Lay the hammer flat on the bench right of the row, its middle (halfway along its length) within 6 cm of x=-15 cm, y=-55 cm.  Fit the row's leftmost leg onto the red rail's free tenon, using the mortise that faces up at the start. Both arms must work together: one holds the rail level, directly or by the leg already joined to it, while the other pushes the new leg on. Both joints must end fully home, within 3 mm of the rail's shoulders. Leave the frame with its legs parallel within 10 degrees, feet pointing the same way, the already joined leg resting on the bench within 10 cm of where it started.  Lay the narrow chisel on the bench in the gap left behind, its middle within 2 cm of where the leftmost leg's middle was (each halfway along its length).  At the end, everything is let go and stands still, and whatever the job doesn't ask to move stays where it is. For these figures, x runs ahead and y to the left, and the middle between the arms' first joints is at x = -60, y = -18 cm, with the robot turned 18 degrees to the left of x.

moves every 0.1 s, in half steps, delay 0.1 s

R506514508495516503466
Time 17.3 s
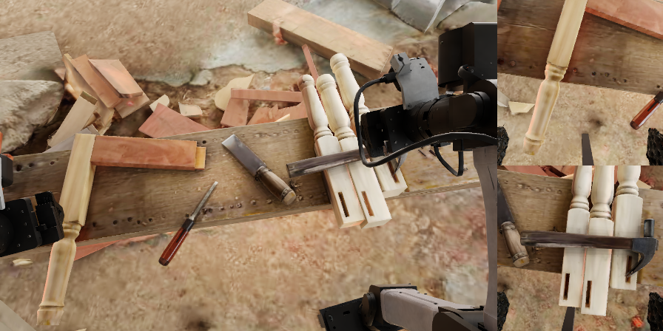C565 R563624326486588545597502526094 L422623286489589544596499527094

R511528513490530506466
R521554525483556511481
R531572536477576513500
R537580543475592513500
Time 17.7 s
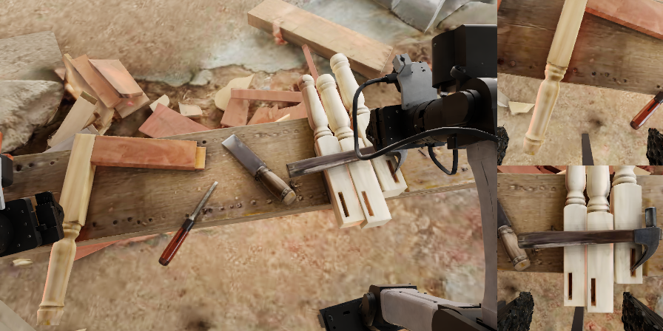C565 R564627326488590542599506516061 L422623286489589544596499527094

R539580546475600513500
R541578544477602513500
R542578540477604513500
R543580538475604513500
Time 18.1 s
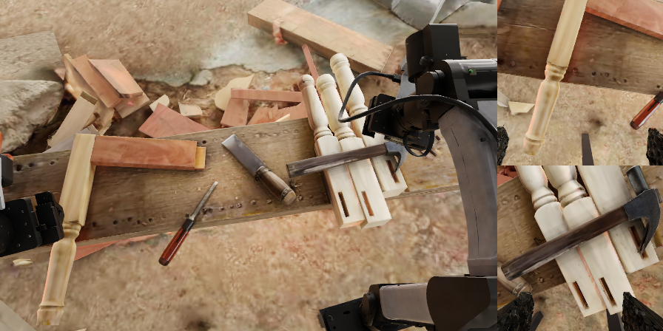C565 R568642334499596529594511467061 L422623286489589544596499527094

R543582536475606513500
R543580534473606512500
R541574536475606511500
R538558533480594508500
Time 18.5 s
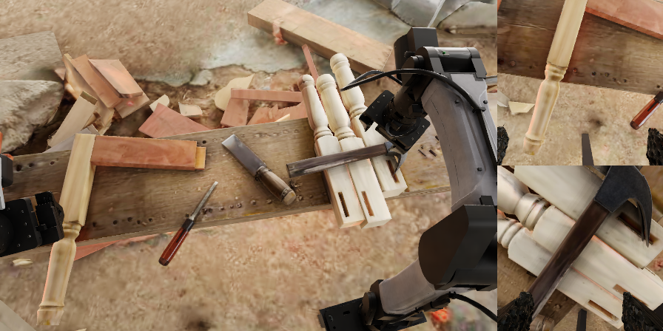C565 R574656340502599512566508425061 L422623286489589544596499527094

R531548527482584508500
R523530517487564505500
R516520512488550506500
R506508501493532505500
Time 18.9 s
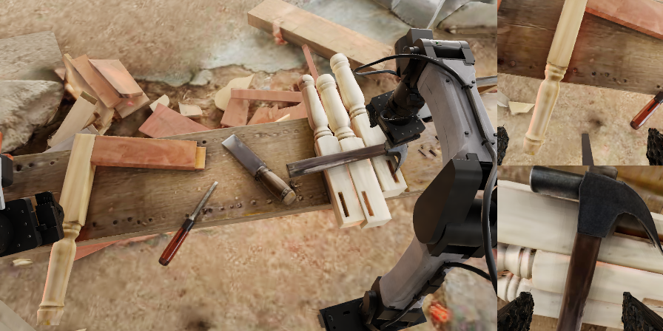C565 R579665346502600503533502406061 L422623286489589544596499527094

R501502496493520505500
R500498492493512503500
R500498492493508503500
R500498492493508505500
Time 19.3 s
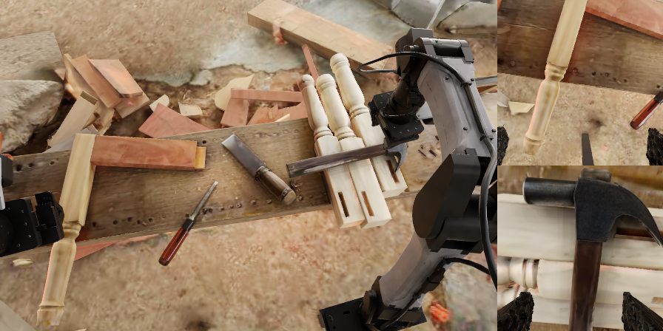C565 R579666347502600503525502403061 L422623286489589544596499527094

R500498492493506505500
R500498492493506505500
R498500489493504505500
R498500489493504503500
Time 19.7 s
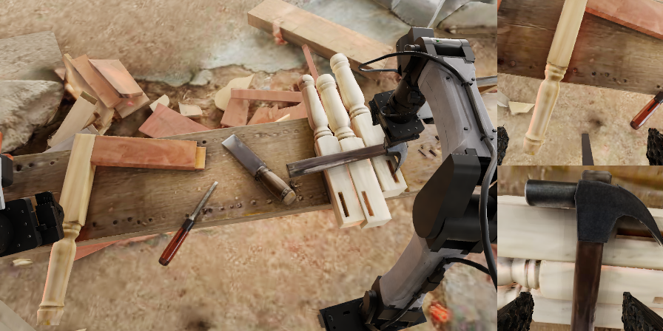C565 R580666347502600503524503403061 L422623286489589544596499527094

R498502489493504503500
R498502489493504505500
R498500489493504505500
R498502489493504505500
R498502489493504505500
R498502489493504503500
R498500489493504503500
R498502489493504503500
R498502489493504505500
R498502489493504505500
R498500489493504505500
R498502489493504505500
R498502489493504505500
R498502489493504503500
R498502489493504503500
R498502489493504503500
R499528487493506505500
R501548486493508505500
R502564484493508505500
R503558488495506503500
R501546496
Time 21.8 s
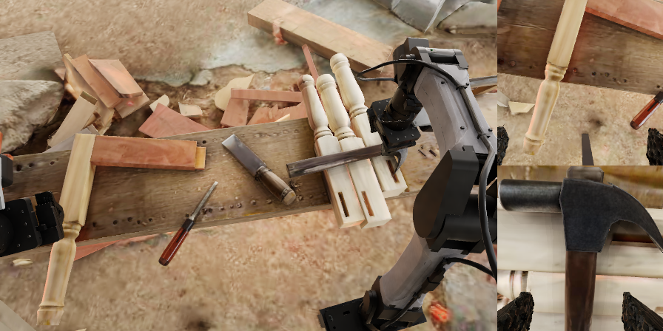C565 R580672345502600500523500403061 L422623286489589544596499527094

R500536498
R500532498
R501528496
R499528494497504503500
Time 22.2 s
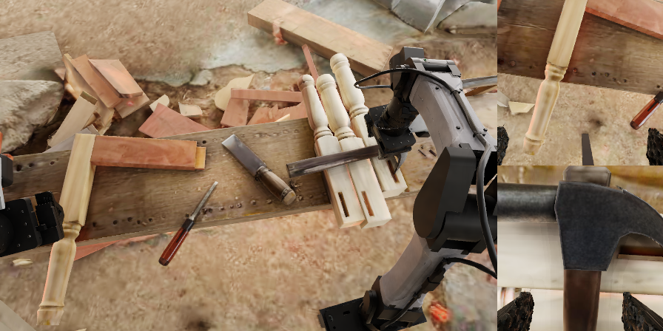C565 R580677346502600502522501403061 L422623286489589544596499527094

R500530490495504503500
R498530489493504503500
R498528489493504503500
R498524489493504503500
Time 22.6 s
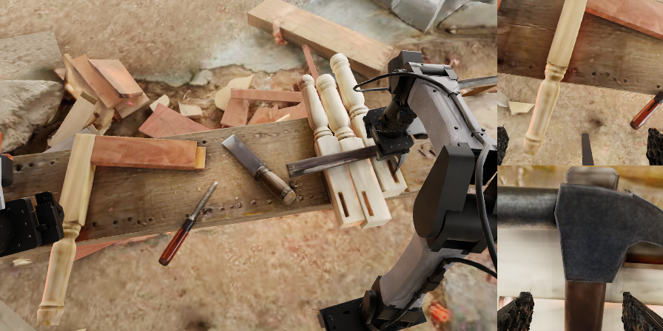C565 R580679346503600503522502402061 L422623286489589544596499527094

R499520487493504503500
R499516487493502505500
R497516487493502505500
R497516485491502504500
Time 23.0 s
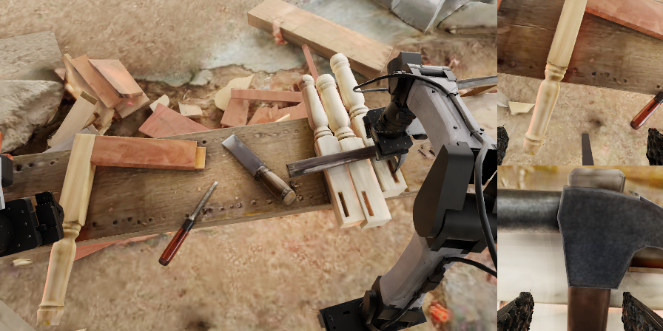C565 R581680347503600504522503402061 L422623286489589544596499527094

R497516485491502504500
R497516485491502504500
R497514485491502504500
R497514485491502502500
R497512485493502503500
R497510485493502503500
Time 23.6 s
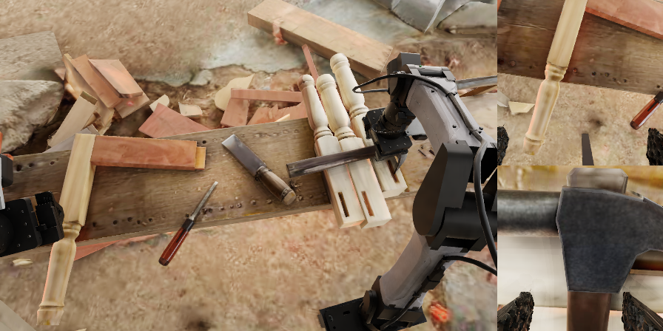C565 R581681347502600503521502402061 L422623286489589544596499527094

R497508485493502503500
R499506487495502503500
R499506487495502503500
R499506487495502503500
R498506489
R498506489
R498504491
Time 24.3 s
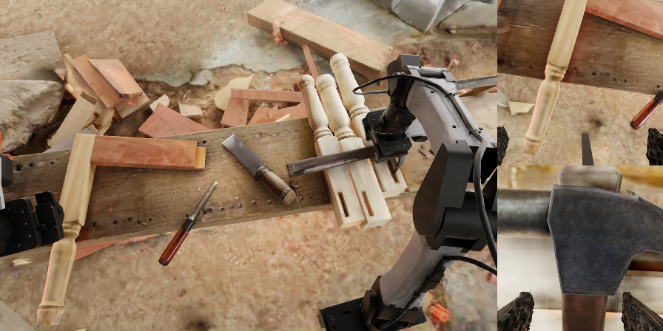C565 R581682346502600502521501402061 L422623286489589544596499527094

R498504491
R498504491
R498504491
R498504491
R498504491
R499502494
R499500496
hold
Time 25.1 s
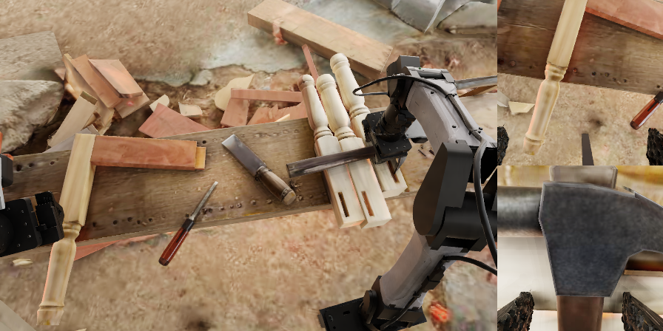C565 R580682345501600501521501402061 L422623286489589544596499527094

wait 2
R499500496498500500460
R499500496498500500460
R499500496498500500460
R500500498498500500473
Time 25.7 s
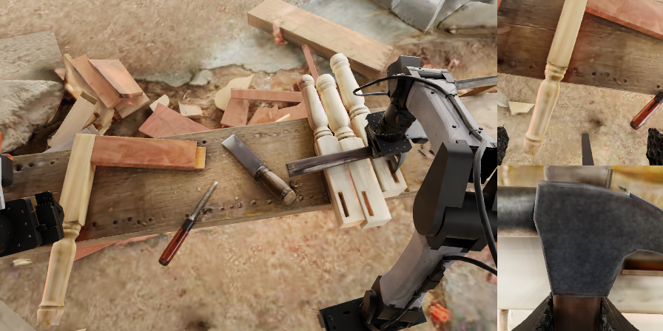C565 R580682345501600501521500402028 L422623286489589544596499527094

R500500498498500500473
R500500498498500500473
R500472498
R500446498
R507412504498490500490
R516382510502482500490
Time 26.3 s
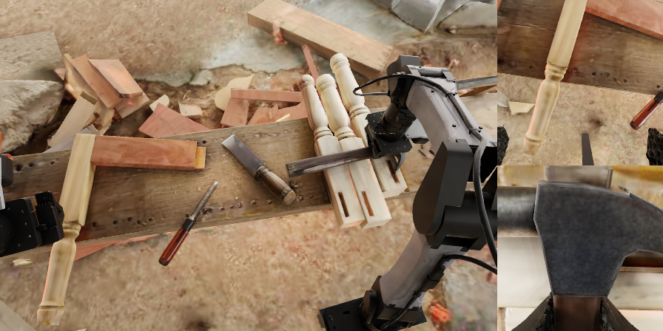C565 R580682344501600499521499402028 L422623286489589544596499527094

R531398519506466499490
R540430515502454498490
R541466507497446497490
R541482509497440497490
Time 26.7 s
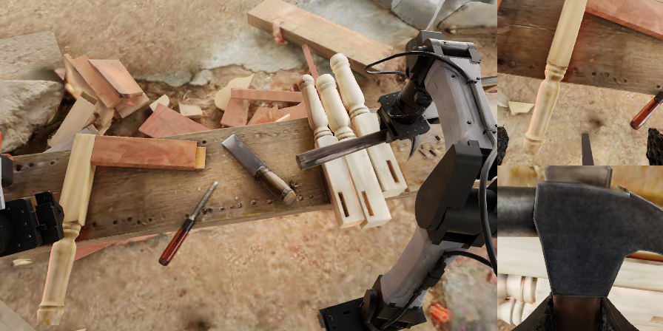C565 R584670348499600501532501405028 L422623286489589544596499527094

R543476518502438498490
R546466525507436497490
R547462529509436496490
R545464529509436496490
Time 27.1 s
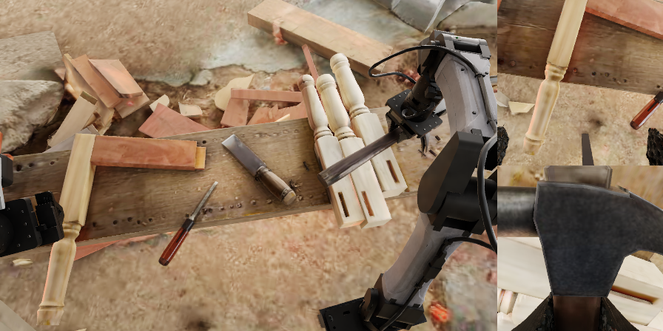C565 R591672350498600497555498416028 L422623286489589544596499527094

R544466524507434497490
R546468525507436497490
R546466525507436495490
R546466525507436495490
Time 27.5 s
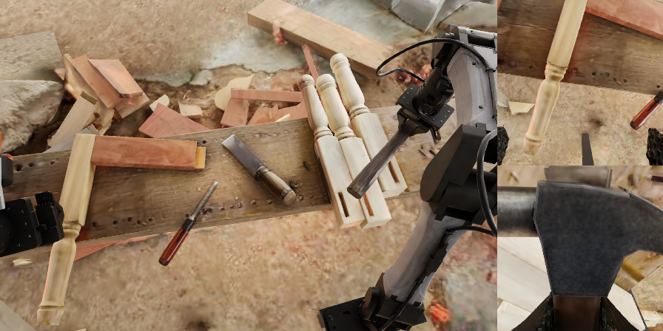C565 R597672354498600497575500434028 L422623286489589544596499527094

R543464526507434495490
R546466525507436495490
R546466523507436495490
R547466521505436495490
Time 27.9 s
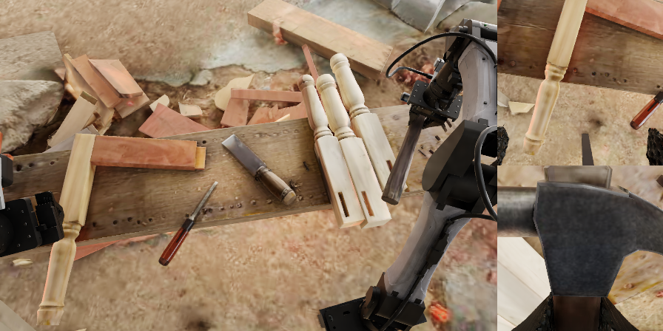C565 R604672358498600498590501457028 L422623286489589544596499527094

R545482520505436495490
R543500520505438495490
R529528509505452495490
R521546509507466495490
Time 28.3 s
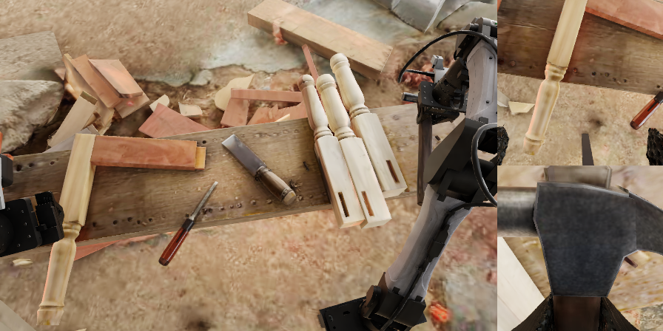C565 R610675360497600497598503482028 L422623286489589544596499527094

R516554512510480494490
R517522522516486491490
R523504536523490487490
R522498538523492487490
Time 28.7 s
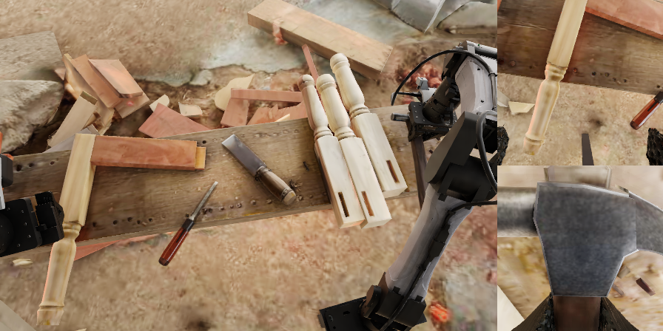C565 R610689357494599490599505490028 L422623286489589544596499527094

R520500531519494488490
R518492529519494490490
R518484529519494490490
R517482526517494489490
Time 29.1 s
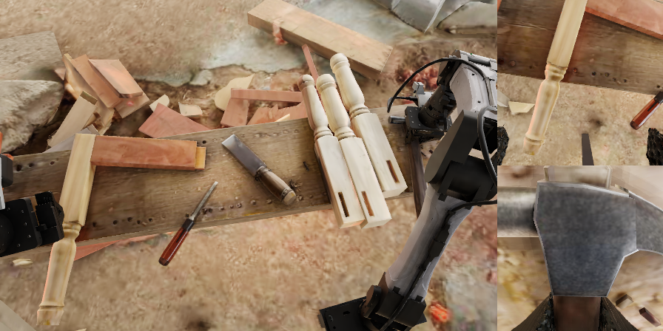C565 R610695358495600493599504491028 L422623286489589544596499527094

R515482524514494491490
R516488522514494491490
R514494522514494491490
R514500522514494491490
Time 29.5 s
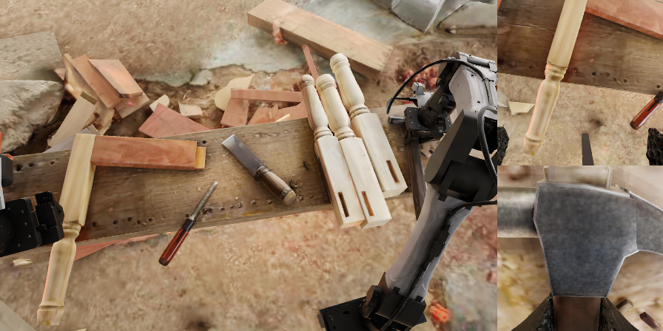C565 R610695358496600494599504491028 L422623286489589544596499527094

R516504522512494490490
R516502522512494492490
R516502522512494492490
R514502522512494492490
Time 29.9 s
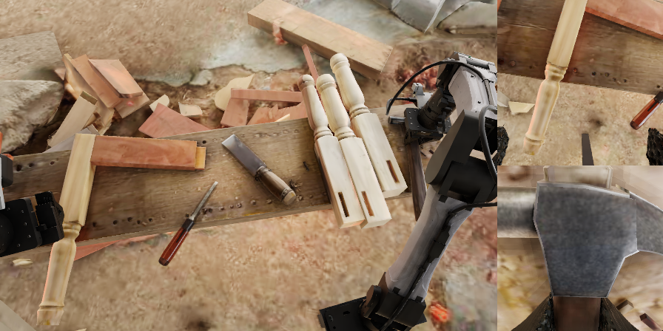C565 R610696358496600495600503491028 L422623286489589544596499527094

R514502522510494492490
R514500522510494492490
R514500522510494492490
R514500522510494492490
R514500522510494494490
R514500522510494494490
R514500522510494492490
R516500522510494492490
R514500522510494492490
R514500522510494494490
R514500522512494494490
R514500522510494492490
R514500522510494492490
R514500522510494492528
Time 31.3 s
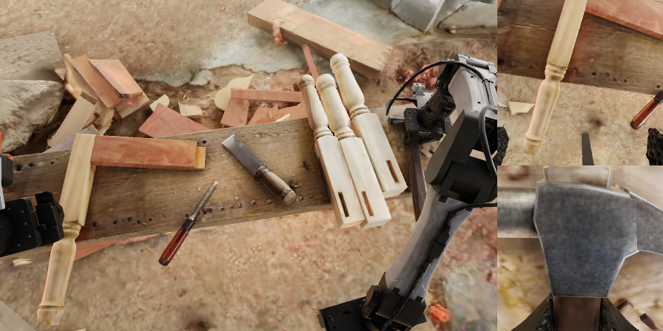C565 R611696358496600495600503491028 L422623286489589544596499527094

R514500522510494494528
R514500522510494494525
R511498515508494494500
R511498513505494495500
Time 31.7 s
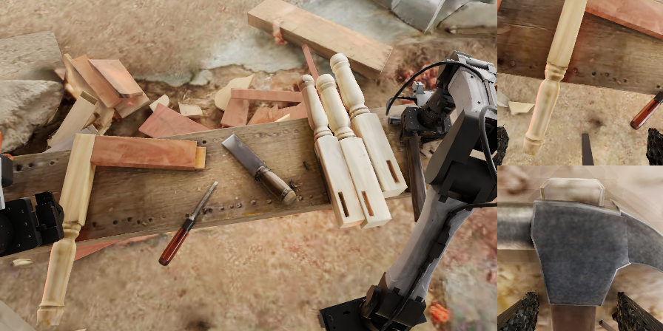C565 R611696359498600497600502491054 L422623286489589544596499527094

R510498510505494495500
R510498510505494495500
R510466510505496495500
R508432508505496495500
R497378505505496495500
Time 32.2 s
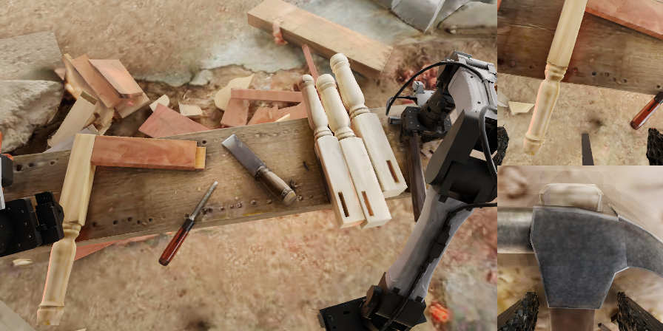C565 R611695360498600498600502491055 L422623286489589544596499527094

R486332499505498495500
R430344476503502495500
R378374450503506497500
R331418431500510498500
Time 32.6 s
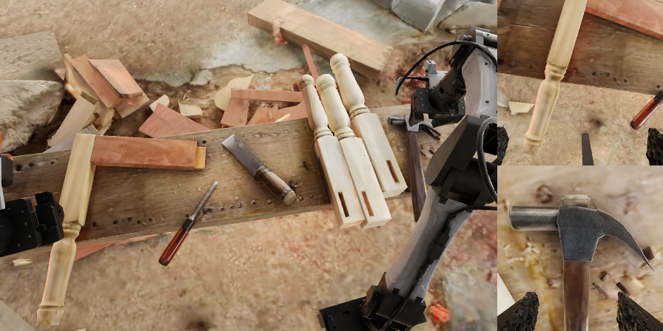C565 R609679361499600502599501490055 L422623286489589544596499527094

R317448438505512497500
R329468451510518494500
R340478466516522491500
R342478475522526493500
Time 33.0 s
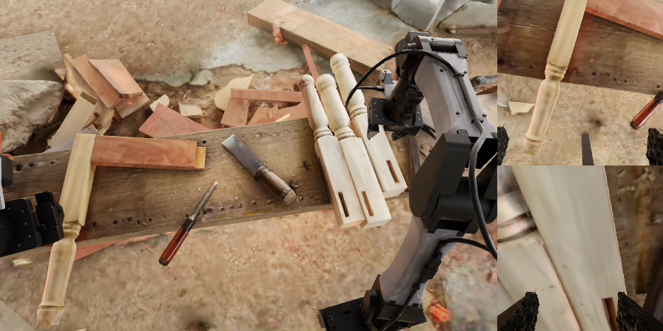C565 R578673348498600496599501489055 L422623286489589544596499527094

R342476475524526493500
R344474473524528493500
R345476471524528493500
R348480464524530493500
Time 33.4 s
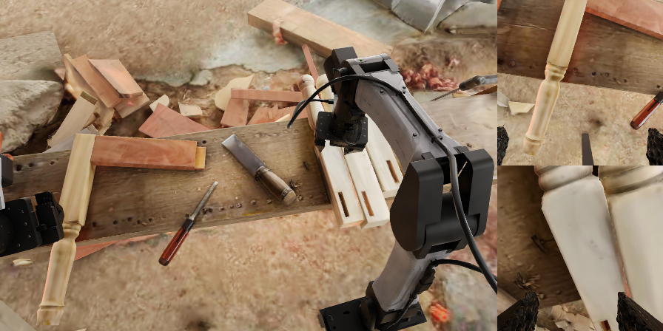C565 R549673340500600499598499483055 L422623286489589544596499527094

R349482453522530495500
R355484443524532495500
R358484437523532497500
R359488433523532497500
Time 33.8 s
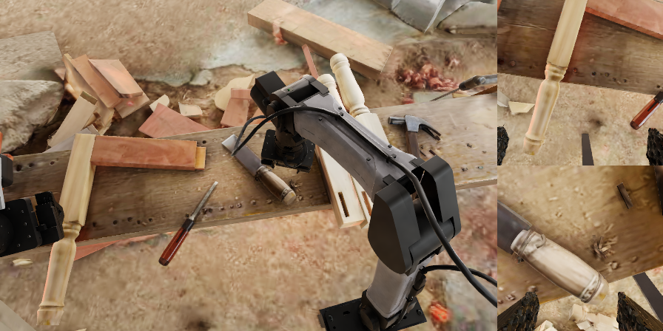C565 R522674329503600503597497475055 L422623286489589544596499527094

R360494431521532499500
R354496436521530499500
R350502437519530498500
R353502432517530496500
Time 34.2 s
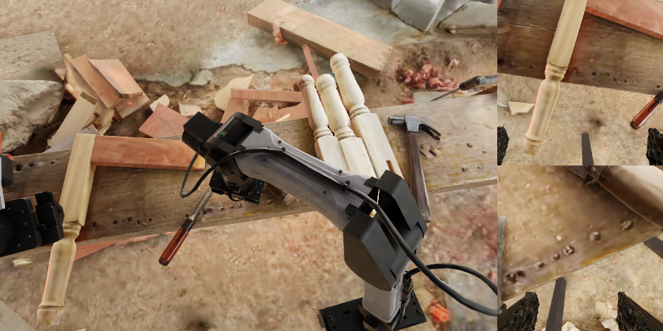C565 R497675314504600508594499467055 L422623286489589544596499527094

R361502428516530493500
R384498433514528493500
R408498442512526490500
R448496459510522490500
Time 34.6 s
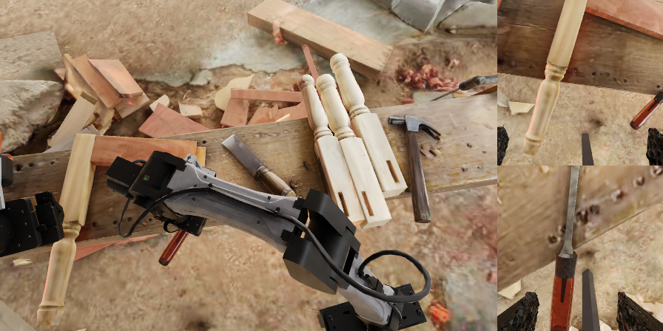C565 R471677302503599512591502459055 L422623286489589544596499527094

R471494475509516488500
R501494488509510488500
R511492498508506490500
R518494500508502490500
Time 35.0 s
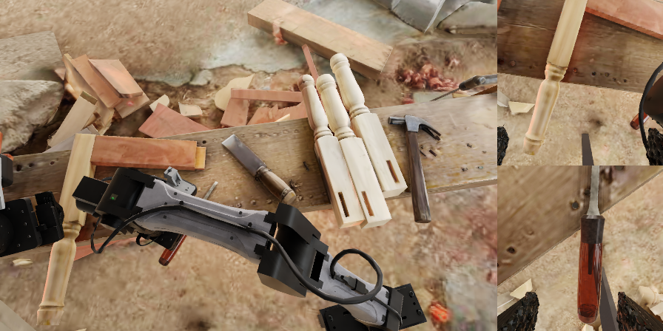C565 R463677297504599512587502452055 L422623286489589544596499527094

R514492501508500490500
R514494503508500492500
R512492503508498492500
R507494504508498494500
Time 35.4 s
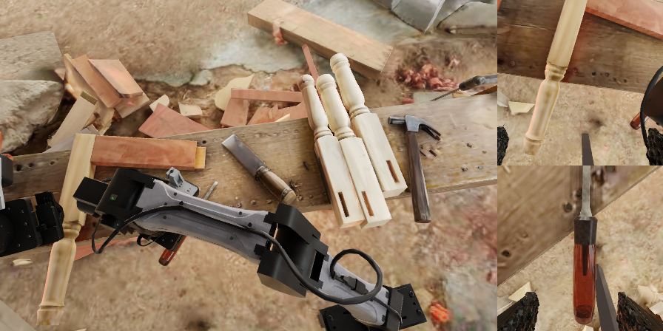C565 R464677297506599512587501450055 L422623286489589544596499527094

R507494504508498494500
R507494504508498494500
R507494504508498494500
R507494504508496494500
R507494504508496494500
R507494504508496494500
R507494504508496494500
R507494504508496494500
R505494503508496494500
R504496501505498495500
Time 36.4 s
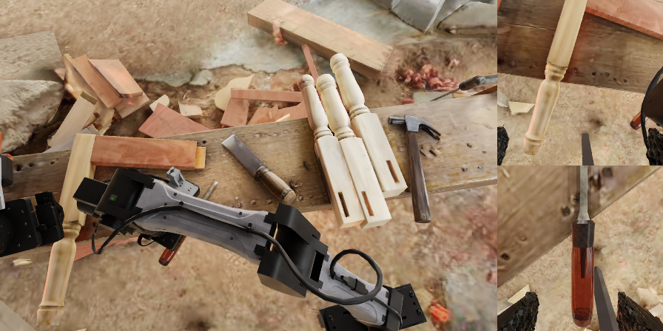C565 R465677297508599514587501450055 L422623286489589544596499527094

hold
hold
hold
hold
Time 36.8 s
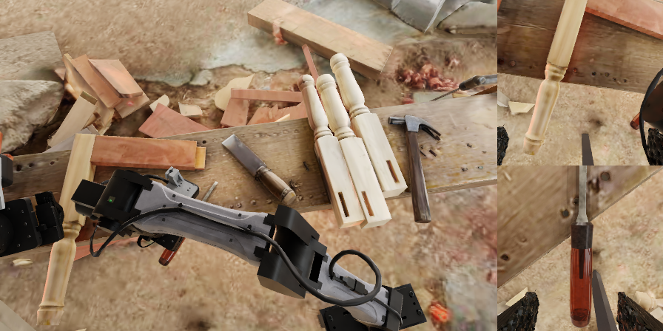C565 R465676297509598516587500451055 L422623286489589544596499527094

hold
hold
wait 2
R500530500500500500491
R504554499500500500491
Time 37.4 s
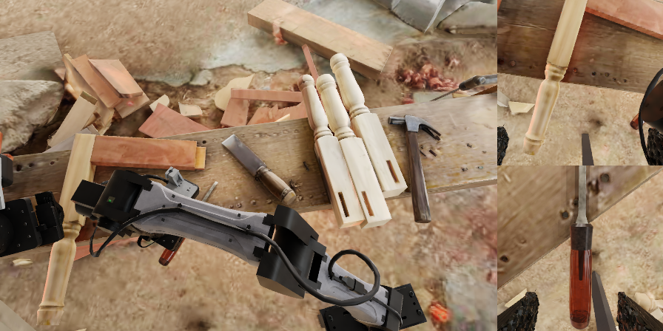C565 R465676298509598516587500451055 L422623286489589544596499527094

R504558501500500502495
R492550506502500509500
R479532512505500515500
R479526512505500515500
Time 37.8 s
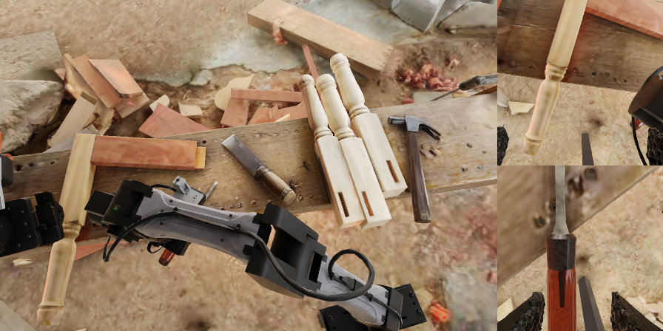C565 R468687297516598514587493451047 L422623286489589544596499527094

R483520513503500515500
R485516513503500515500
R487512513503500513500
R487508511503500513500
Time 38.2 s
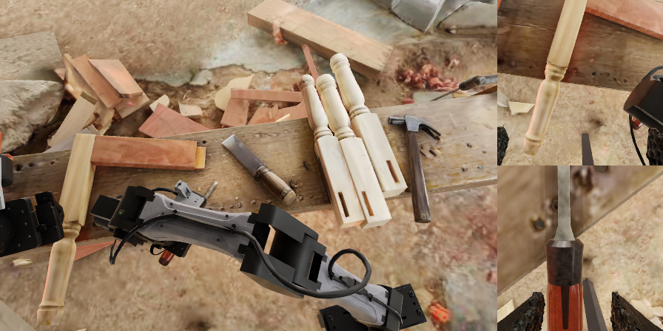C565 R468693297515598515587494451047 L422623286489589544596499527094

R487506511503500513500
R491508512502500511500
R491506512502500511500
R489502512502500511500
